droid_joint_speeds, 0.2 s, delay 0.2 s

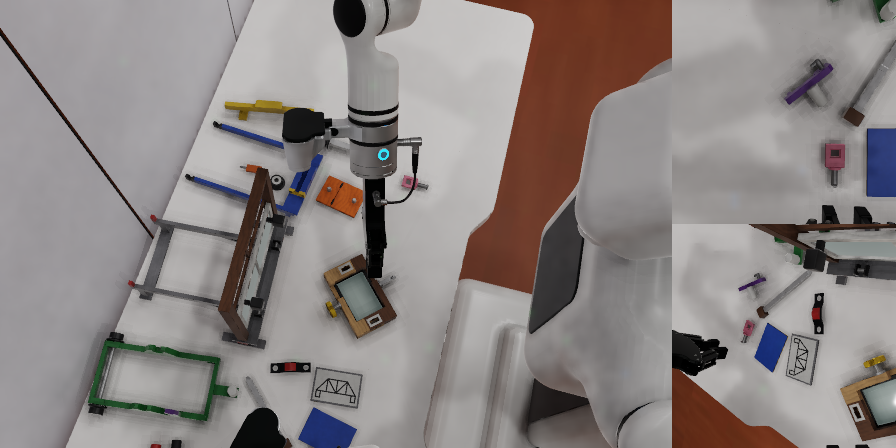R joints 96 79 -30 81 35 39 -49, 256 -9 140, -21 58 -79, 26 -74 -62, 14. L joints -45 -61 -23 -109 -70 58 125, 234 264 63, 0 0 -100, -19 -98 0, 18. Camera 227 260 949, 11 -36 -93, -96 -29 0

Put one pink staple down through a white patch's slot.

[0.01, 0.01, 0.00, 0.00, -0.01, 0.02, 0.00, 0.78, 0.00, 0.00, 0.00, 0.00, 0.00, 0.00, 0.00, 0.73]
